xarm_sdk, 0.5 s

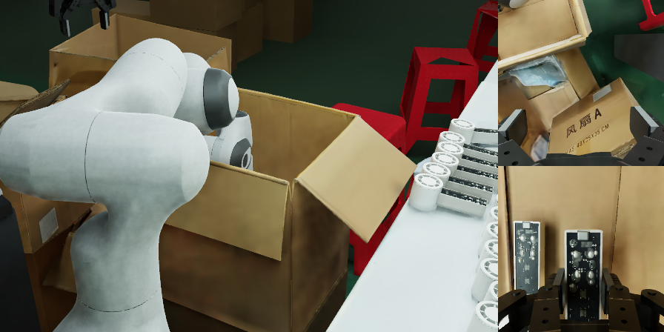R 581 99 -219, 3 0 -100, -33 94 -1, 26. L 325 302 318, -1 1 -100, -100 0 1, 85. Camera -314 -893 688, 60 64 -48, 73 -69 0
right.set_servo_cartesian([580.9, 99.0, -219.1, -179.5, 1.4, -160.7])
right.set_gripper_position(264)
left.set_servo_cartesian([324.8, 302.2, 318.2, 179.2, 0.8, -90.1])
left.set_gripper_position(849)

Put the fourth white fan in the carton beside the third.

right.set_servo_cartesian([584.5, 99.9, -231.4, -179.6, 1.4, -160.8])
right.set_gripper_position(0)
left.set_gripper_position(850)
